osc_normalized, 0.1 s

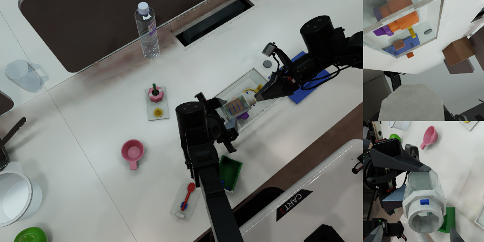R 328 -44 216, 14 87 -47, 32 -49 -81, 61. L 351 32 174, 23 -84 -50, 90 0 43, 46. Camera 206 291 772, 30 -21 -93, -57 -82 0

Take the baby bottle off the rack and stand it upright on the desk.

[0.000, 0.000, 0.000, 0.000, 0.000, 0.000, -0.39, 0.008, 0.006, 0.005, 0.011, -0.021, -0.002, 0.27]
